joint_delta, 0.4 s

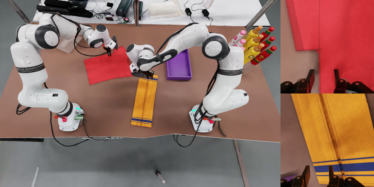R joints 12 44 52 -105 -38 100 -72, 296 -111 78, -15 -43 -89, 39 80 -45, 37. L joints -2 38 -24 -112 41 148 21, 582 275 20, 14 4 -99, -95 -27 -15, 34. Camera -245 -20 1088, 36 -1 -93, 1 -100 1

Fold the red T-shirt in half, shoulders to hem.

R394425509417517575541499 L497518500518499496504466
